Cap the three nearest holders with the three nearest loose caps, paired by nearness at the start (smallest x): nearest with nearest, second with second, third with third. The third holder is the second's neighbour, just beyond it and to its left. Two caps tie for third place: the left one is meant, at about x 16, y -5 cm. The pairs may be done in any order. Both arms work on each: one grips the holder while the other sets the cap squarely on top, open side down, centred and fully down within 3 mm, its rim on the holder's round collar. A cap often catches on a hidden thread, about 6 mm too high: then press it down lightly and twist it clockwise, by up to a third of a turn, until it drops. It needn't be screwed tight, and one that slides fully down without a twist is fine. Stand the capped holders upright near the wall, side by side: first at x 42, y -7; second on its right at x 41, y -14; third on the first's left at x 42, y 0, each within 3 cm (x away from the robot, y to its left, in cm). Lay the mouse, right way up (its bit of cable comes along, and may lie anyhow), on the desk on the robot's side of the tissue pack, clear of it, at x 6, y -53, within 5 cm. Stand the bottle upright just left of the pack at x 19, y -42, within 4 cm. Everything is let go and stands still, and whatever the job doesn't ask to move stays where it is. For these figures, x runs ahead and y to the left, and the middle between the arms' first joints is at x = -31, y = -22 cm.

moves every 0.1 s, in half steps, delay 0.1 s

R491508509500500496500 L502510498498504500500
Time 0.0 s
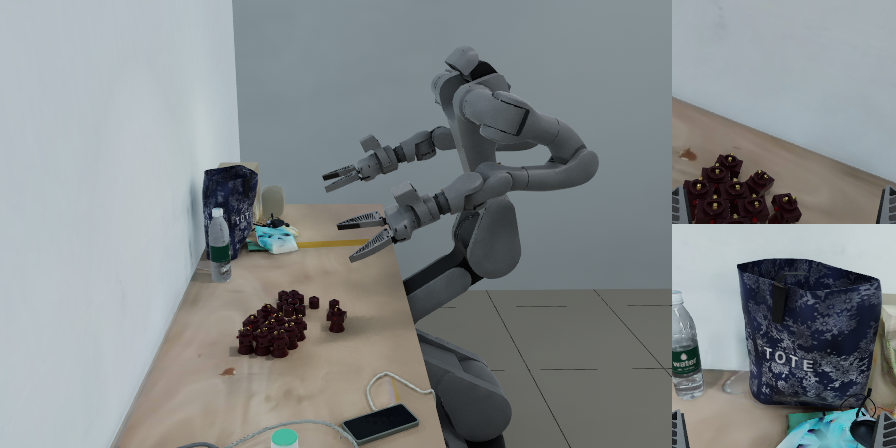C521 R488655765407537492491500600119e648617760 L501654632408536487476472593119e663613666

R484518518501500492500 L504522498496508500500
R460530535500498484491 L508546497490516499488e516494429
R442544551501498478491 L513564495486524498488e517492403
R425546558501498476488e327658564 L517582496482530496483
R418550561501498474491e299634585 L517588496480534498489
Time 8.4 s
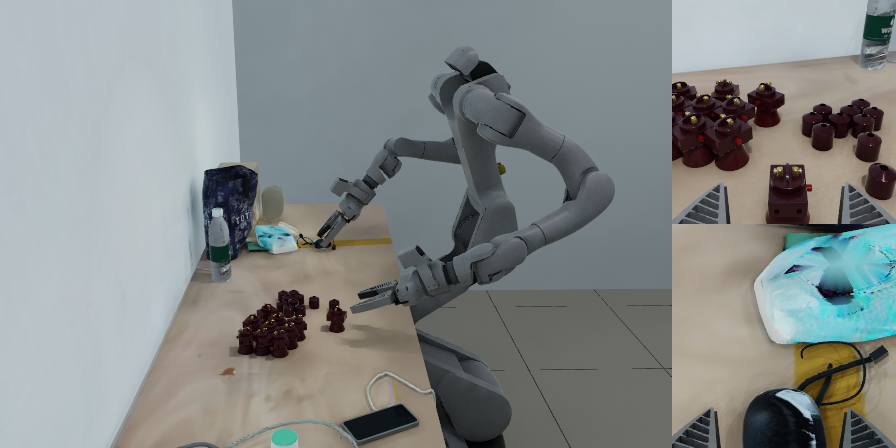C521 R485704772438578489483500599079e614640798 L510694630412542521524502597071e659618634

R461408459497494512500e453520503
R433426434496492516500e440520511
R413446421496490518506
R401458418495488522506
R396462423495490522507e428514510
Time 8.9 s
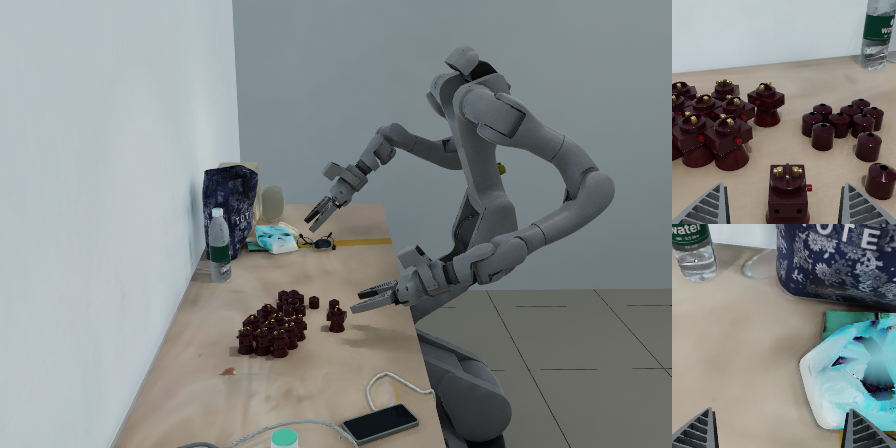C521 R471688755430569481475502597084e601645797 L510694630412542521524502597071e659618634

R397462419493490521505
R394462423495490522505
R397462419495490522500
R395458419493490521505
R395456419493490521505
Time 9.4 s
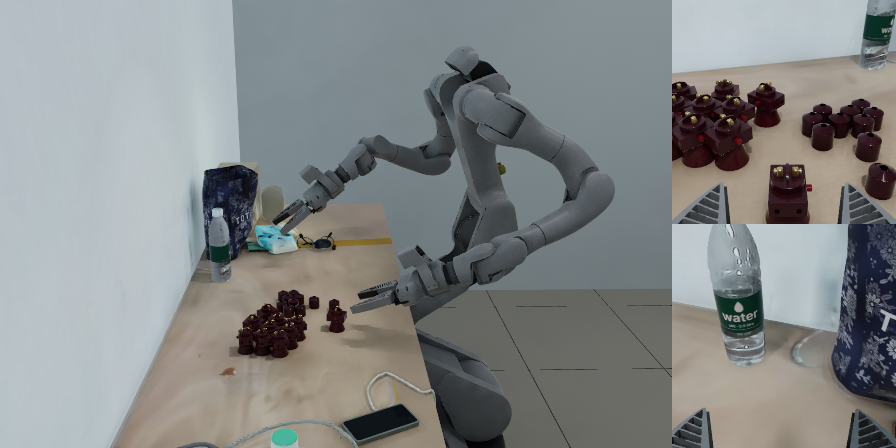C521 R448681732423556470465502594090e583649796 L510694630412542521524502597071e659618634

R400458426495490522505
R406460430496490520500
R429468449496494516500
R448474466497496512500e467506474
R474486481
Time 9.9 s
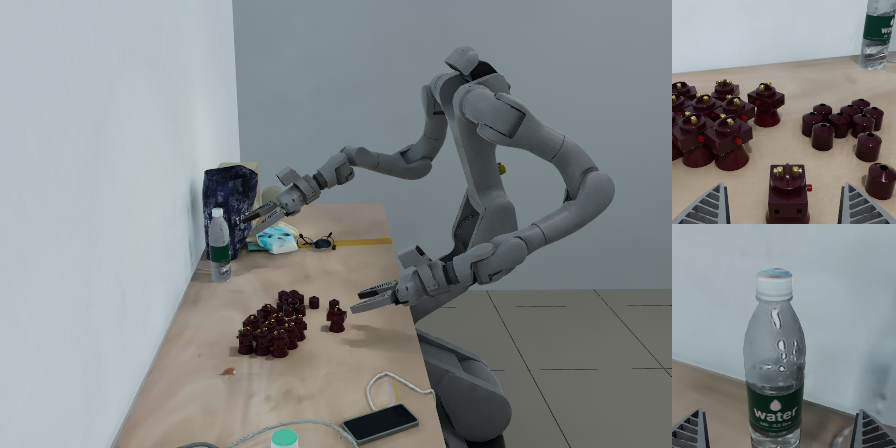C521 R429675717418544462458500591094e570650791 L510694630412542521524502597071e659618634

R491492493
R496498496
R496498498
R498498498
R498496498
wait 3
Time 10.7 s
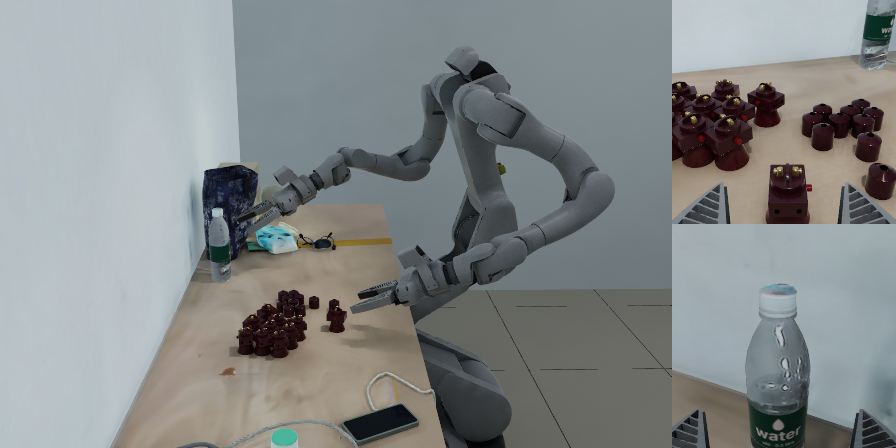C521 R428674716418543462458500591094e567651788 L510694630412542521524502597071e659618634

hold
R489508493
R479514487
R450526478500502500493
R427534467500502500493
R423528467
R427518471
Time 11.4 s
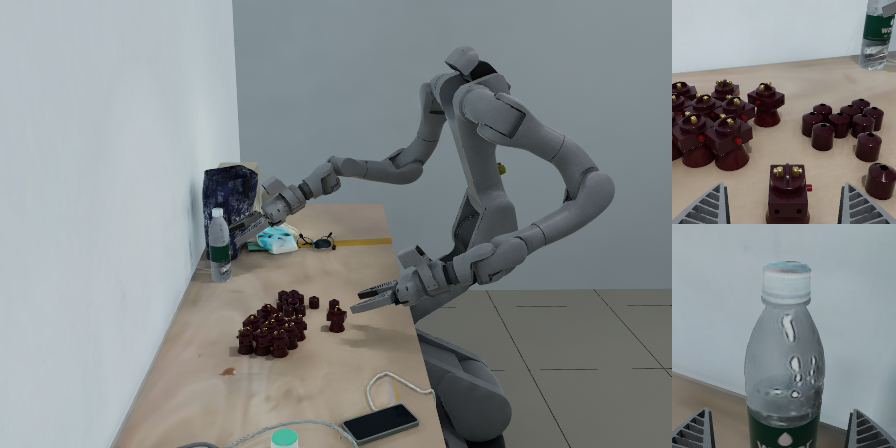C521 R416682709418544462458500591086e560651782 L510694630412542521524502597071e659618634

R446512480
R461506487
R480504496498500500460
R492500499498500500460
R498500502500500500480
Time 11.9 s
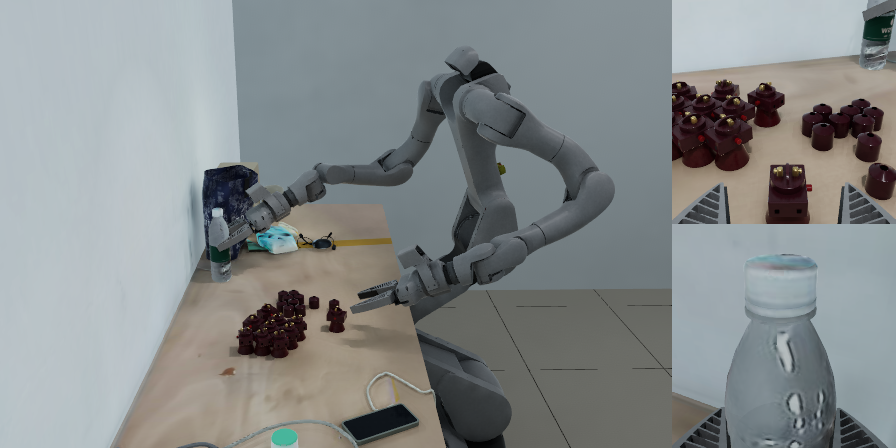C521 R408685706418543462458500591064e553650777 L510694630412542521524502597071e659618634

R500500502500500500481
R500500502500500500481
R500500502500500500481
R504488500
R508476499
R510470499
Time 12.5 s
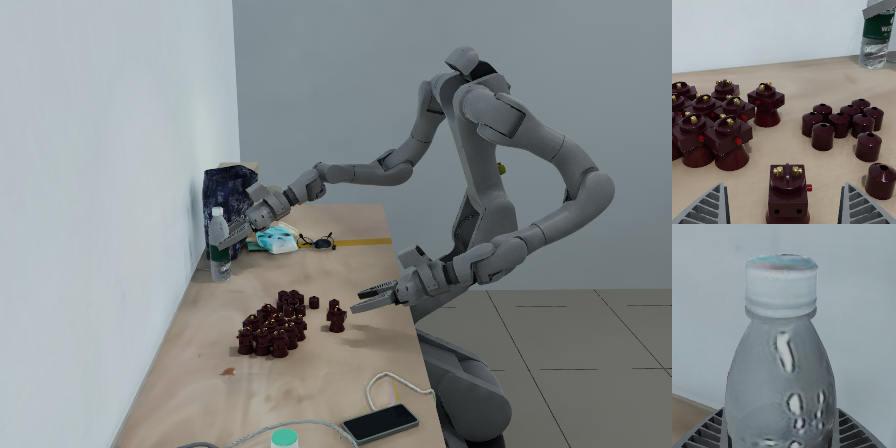C521 R409682706418543462457500591064e553650777 L510694630412542521524502597071e659618634

R512474499
R508486499
R504498500e505504493
R504504502
R504504500
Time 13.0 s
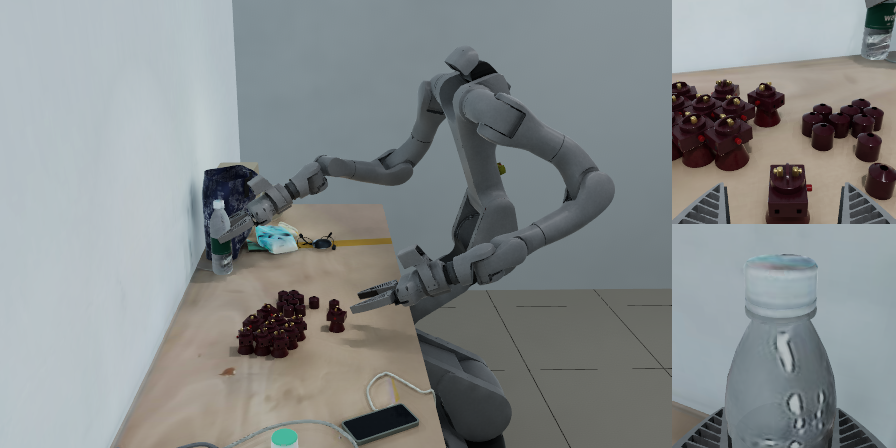C521 R410678705418543462458500591064e553651777 L510694630412542521524502597071e659618634

R502502500
hold
hold
R513500512
R524500521500502500490
R553504543500506500490
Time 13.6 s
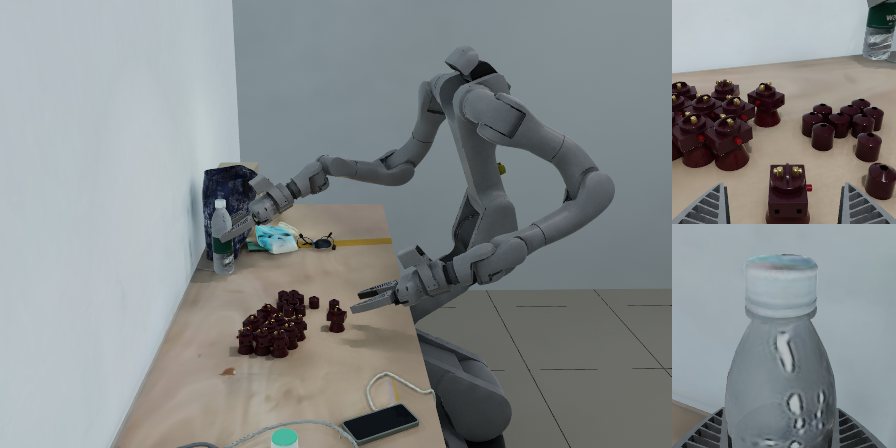C521 R412677707418542462458500591064e558651779 L510694630412542521524502597071e659618634

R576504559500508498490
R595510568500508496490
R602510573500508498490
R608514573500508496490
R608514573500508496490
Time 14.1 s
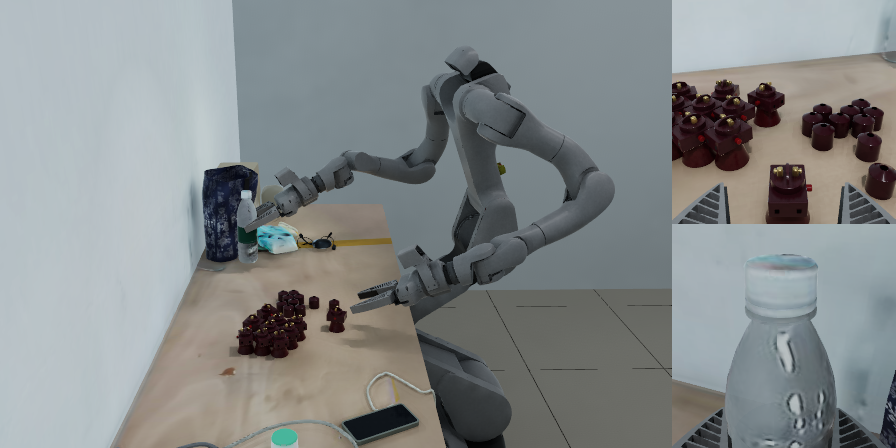C521 R435675728414542470467500594064e581650790 L510694630412542521524502597071e659618634

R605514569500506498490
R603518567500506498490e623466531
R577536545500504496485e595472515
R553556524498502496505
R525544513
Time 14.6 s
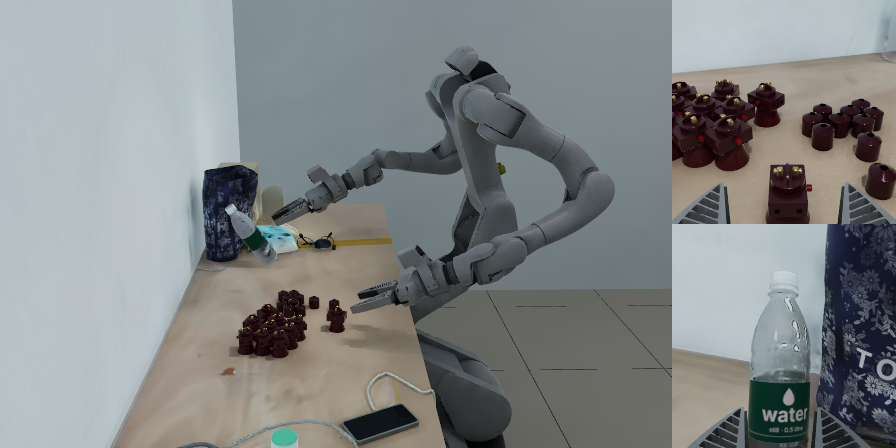C521 R452680740413542474471500596043e601646797 L510694630412542521524502597071e659618634

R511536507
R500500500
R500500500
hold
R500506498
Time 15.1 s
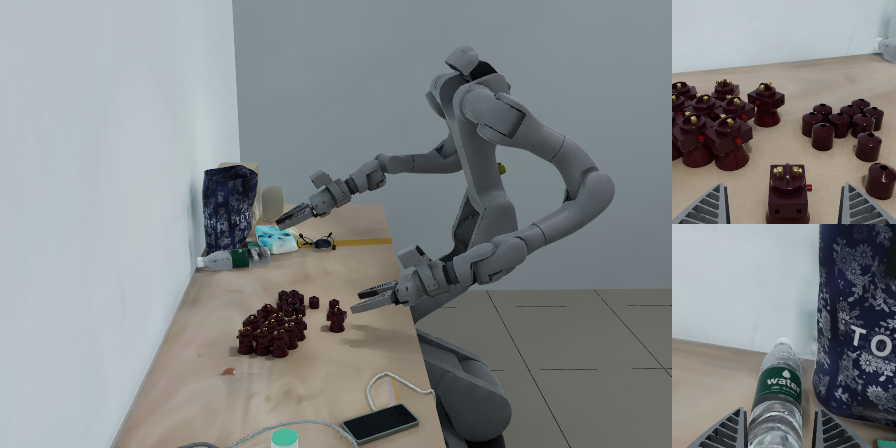C521 R452683741413542474471500596043e603645797 L510694630412542521524502597071e659618634

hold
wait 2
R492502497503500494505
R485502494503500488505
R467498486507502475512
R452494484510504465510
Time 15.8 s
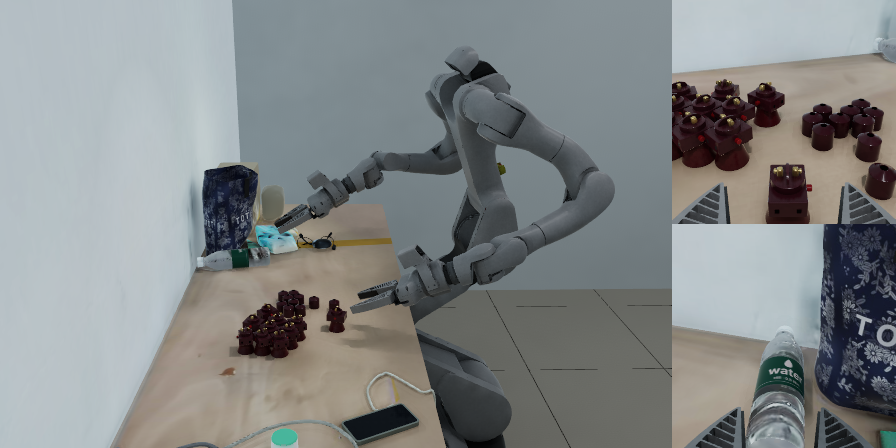C521 R451686740419553476472500596051e592647793 L510694630412542521524502597071e659618634

R432480476511502459515
R425478473511502455512
R420478464507496459517e255442495
R439480491512500465512e270308706
R450472514515504480506e322306715
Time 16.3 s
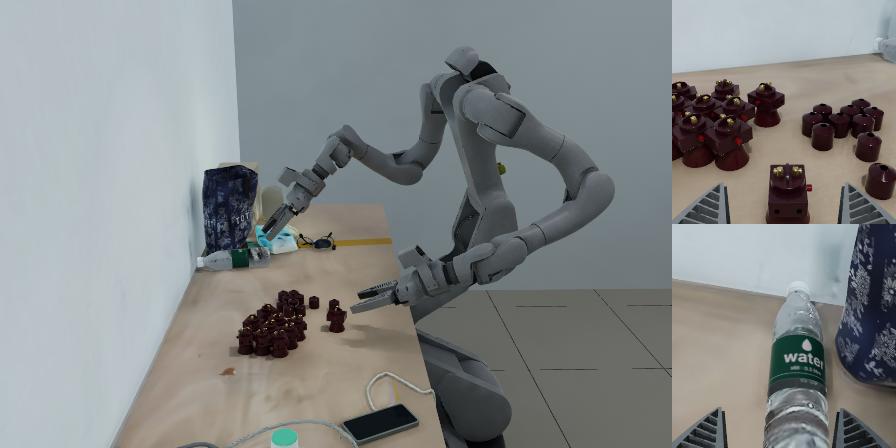C521 R443685721441576473464506593074e550643786 L510694630412542521524502597071e659618634

R434492585525520463500e299256668
R406508612530528451509e293258564
R386498595529528443509e296294458
R377500584527526443506e312324385
R378498558524518447500e335346315
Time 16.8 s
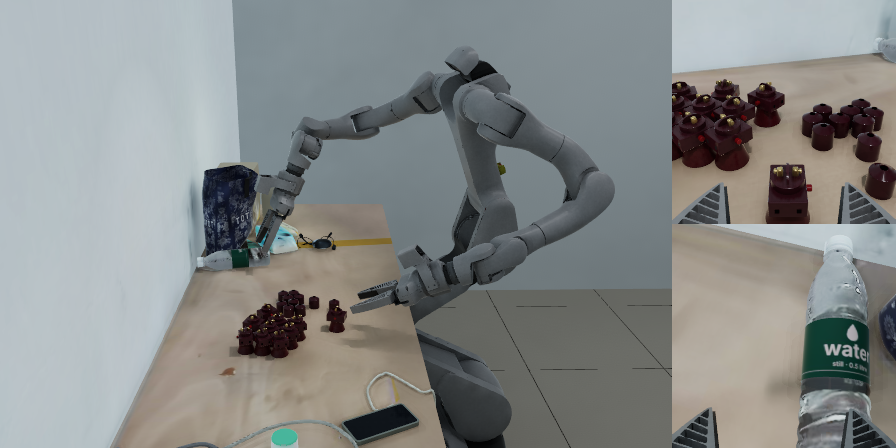C521 R436695728467593487471503596082e521618794 L510694630412542521524502597071e659618634

R406492527517512460500e377374310
R436494513514508467500e411394300
R455480507509506479500e445420349
R473474505505504491500e471446404
R482472496e489472458
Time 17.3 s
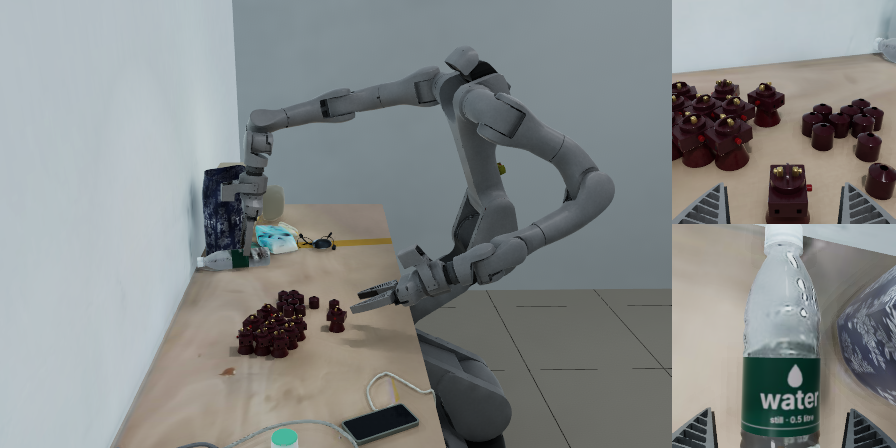C521 R424697732486599496476500597083e503602770 L510694630412542521524502597071e659618634

R497492494e496490485
hold
hold
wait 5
R500510500
R498520500
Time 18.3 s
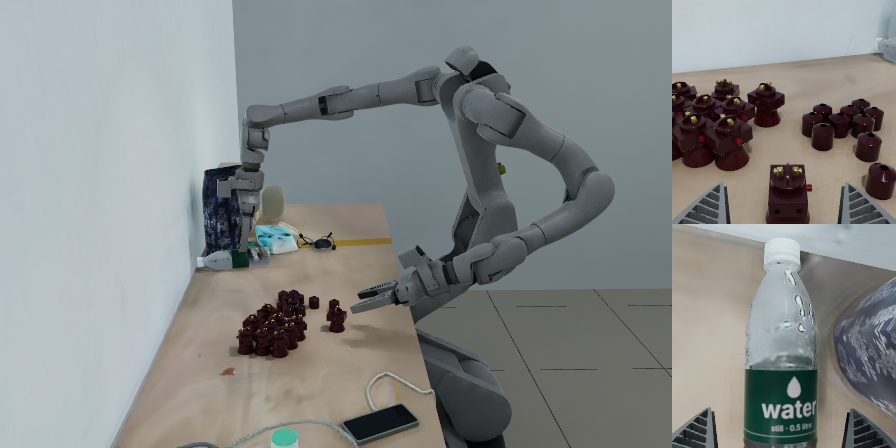C521 R423696731486599496476501597083e502600764 L510694630412542521524502597071e659618634

R496542498502500498500e501504454
R496558496e507508422
R489540489
R512550487
R501538494
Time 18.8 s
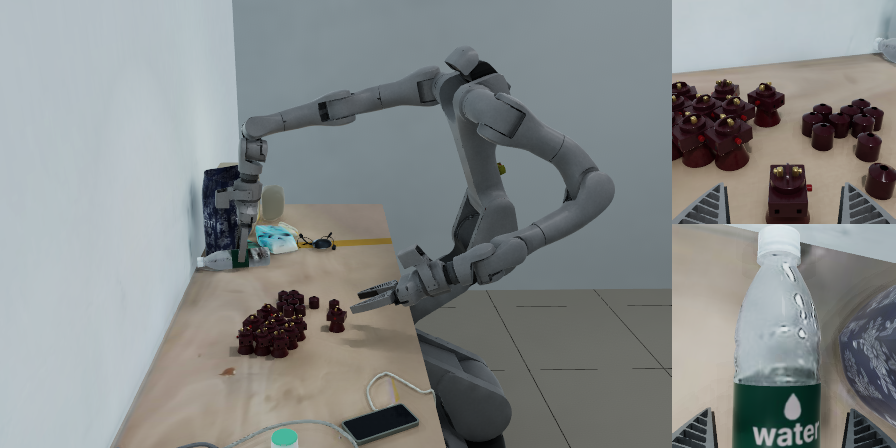C521 R422707732486599497476500597083e504602754 L510694630412542521524502597071e659618634

R497528494
R500518496500500496460
R500510498500500496460e501506508
R500506500500500496480e499504510
R500506500500500496482e499504510
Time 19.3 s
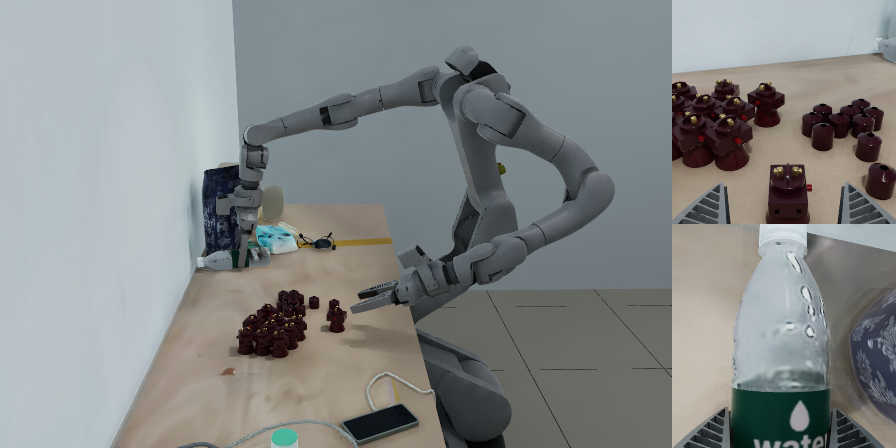C521 R422709731485599496476500597062e505603750 L510694630412542521524502597071e659618634

R500506500500500496482e499504510
R500506500500500496482e499504510
R506490501500500500490e497496510
R510476501500500496490e492486515
R510478503498500504490
R509474505497500512490
R516468518496502514490e511516677
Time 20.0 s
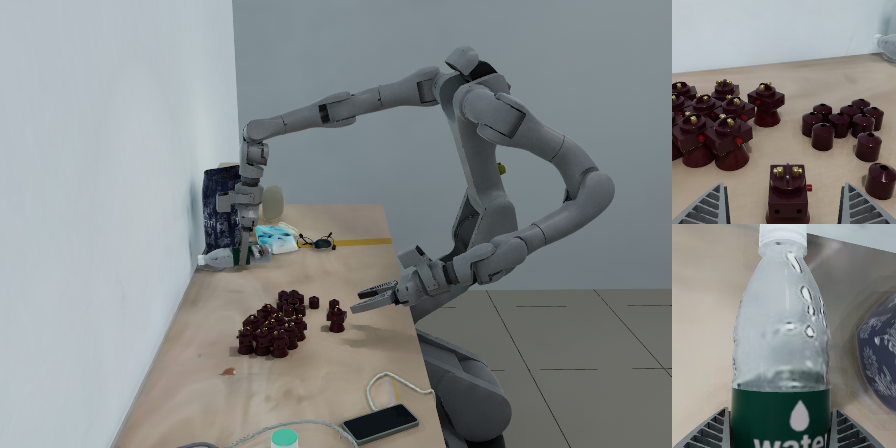C521 R423705728484599495475501597061e504603759 L510694630412542521524502597071e659618634

R515478528499502508490e510500618
R503486523e504494549
R495490505
R498496498
R498496498
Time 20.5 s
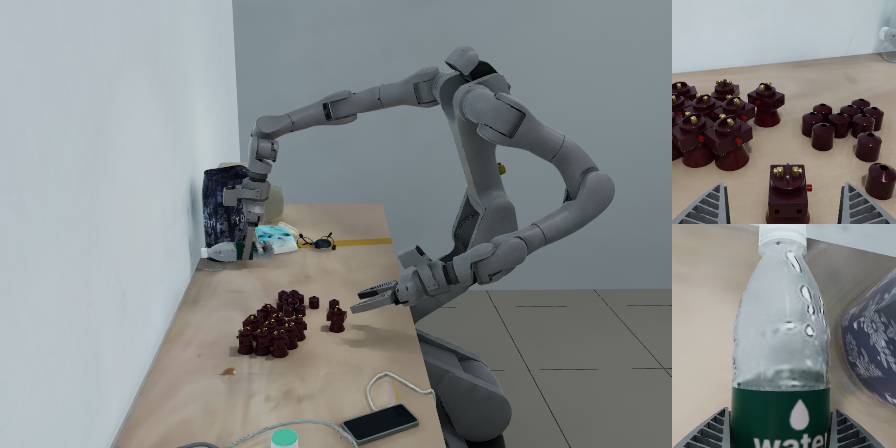C521 R425703732481598495475500597061e505605777 L510694630412542521524502597071e659618634

R498496498
R498496498
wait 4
R504490500499500508490
R506482501496500514490
R519472510493500527490
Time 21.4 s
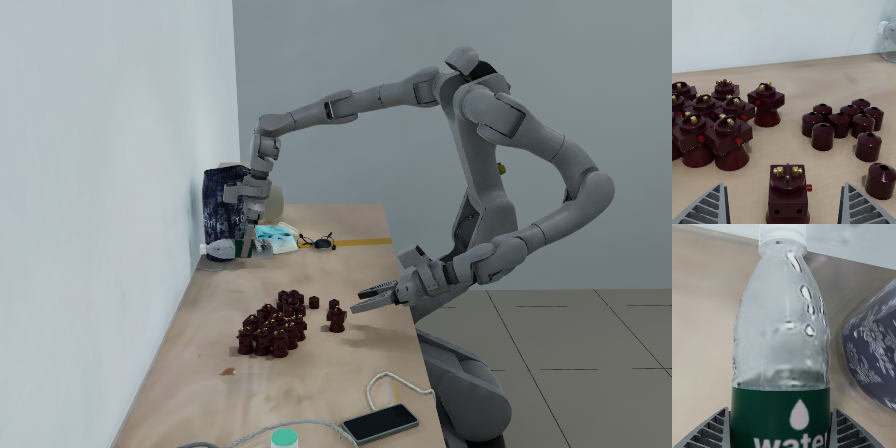C521 R425700730475597493475500597061e509605785 L510694630412542521524502597071e659618634

R525456513491502539490
R534450520490502547490e595512646
R540450521488502549490e606508629
R544458519488504549490
R546474520491504545490
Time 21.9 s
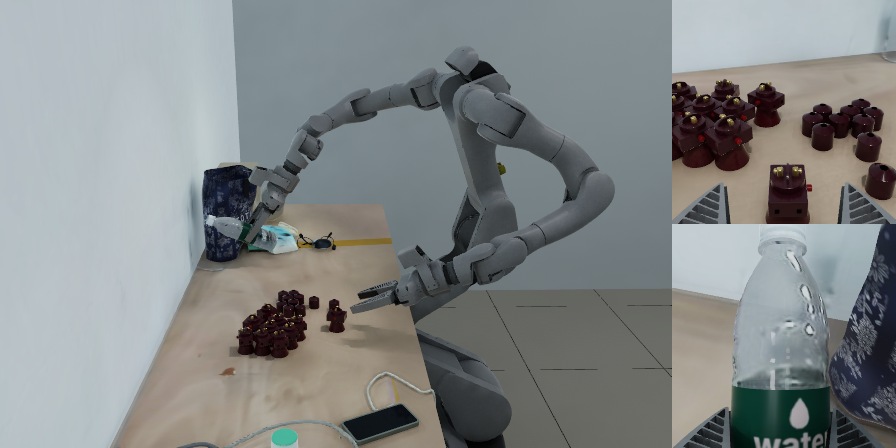C521 R430684733434573485477499597061e530610813 L510694630412542521524502597071e659618634

R550484516491504543490
R553486514489506543490
R553494512489506543490
R555502513489504541490
R557518513491504541490
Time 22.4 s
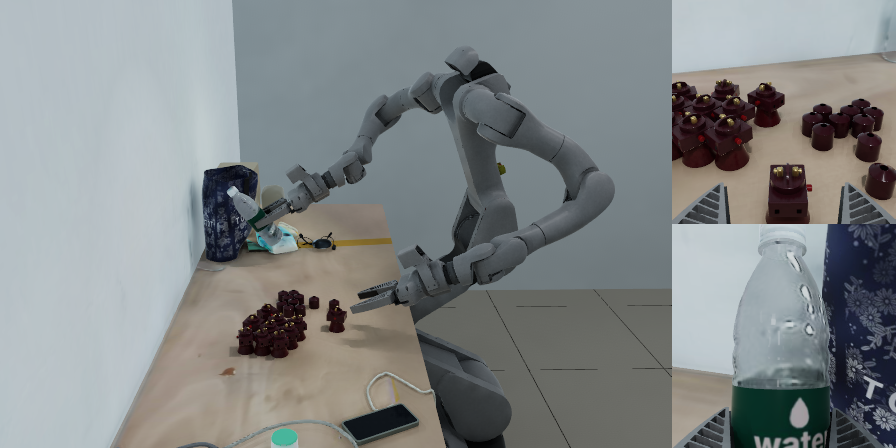C521 R438676735410540483481499598061e551618821 L510694630412542521524502597071e659618634

R554532518493508541490e577582475
R555542513491506541490e596606451
R567562512492506537490
R570580508495504528490
R554570506495504522490
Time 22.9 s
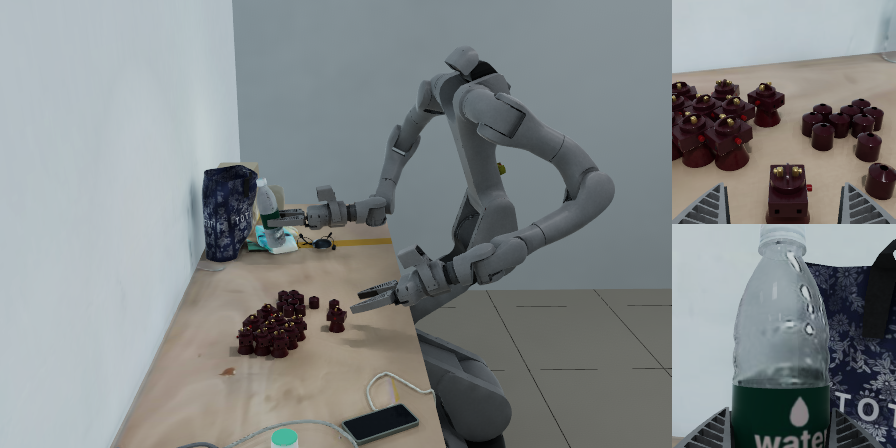C521 R447680740401500487487498599060e568637812 L510694630412542521524502597071e659618634

R534558504497502510490
R524556499
R513528493e533520474
R511512489e530512483
R519520490
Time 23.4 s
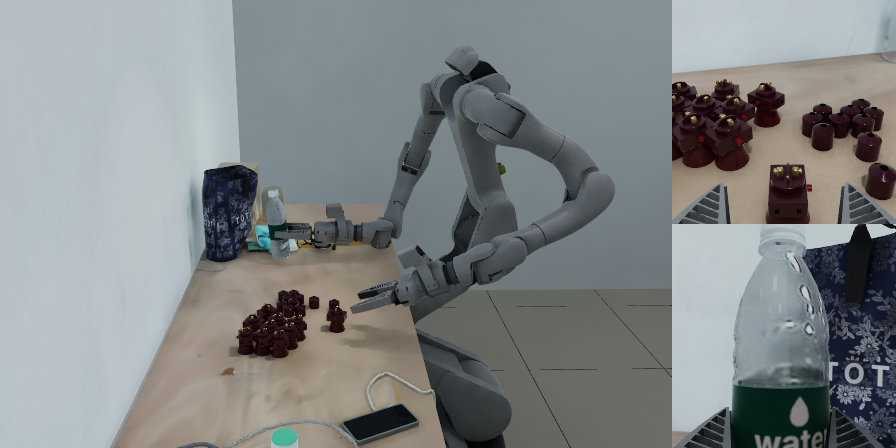C521 R451688742401494489489500599060e576646802 L510694630412542521524502597071e659618634

R511510489
R507506493
R507506493
R505504495
R502504496
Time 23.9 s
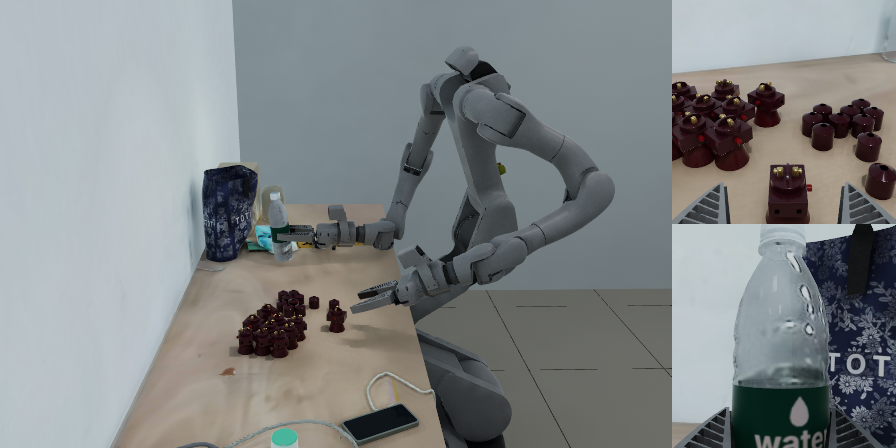C521 R452689741401495488488499599060e578646802 L510694630412542521524502597071e659618634

R502502498
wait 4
R500502498
R500506500
R500508500e522512481
R500506500e531514475
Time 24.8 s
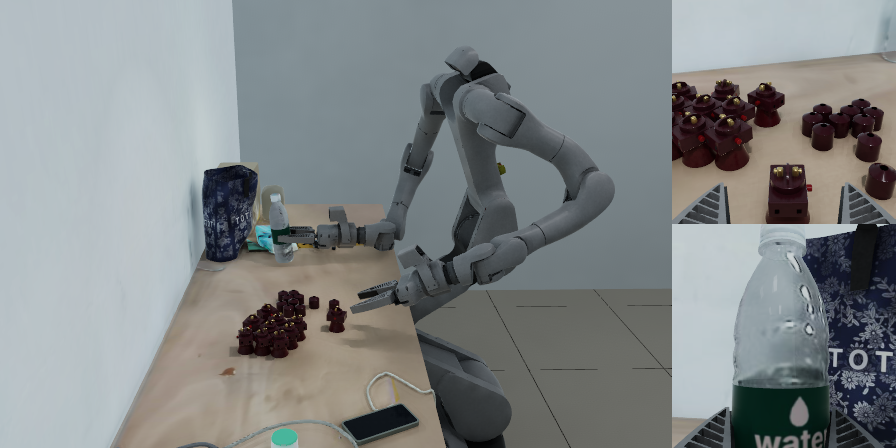C521 R451689740401494487487499599060e579646801 L510694630412542521524502597071e659618634

R508518501
R506514501
R498504502
R500500500
hold
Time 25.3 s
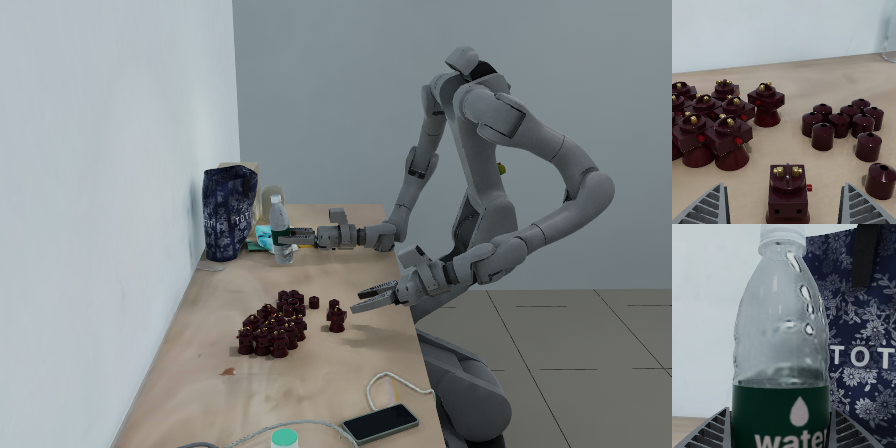C521 R452691740401495488488499599060e582648799 L510694630412542521524502597071e659618634

hold
hold
hold
R500500504500500500504
hold
